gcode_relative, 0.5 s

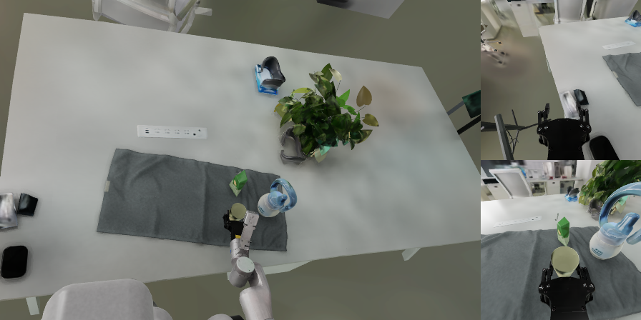R 388 -470 75, 87 -25 -43, -28 -96 0, 55. L 462 324 120, 77 -24 -60, -28 -96 2, 70. Camera 15 14 1236, 43 -39 -82, -19 -92 34

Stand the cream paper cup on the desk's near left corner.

T1 G91 G1 X0.5 Y0.8 Z19.3 A0.0 B-0.2 C0.1 S49.4
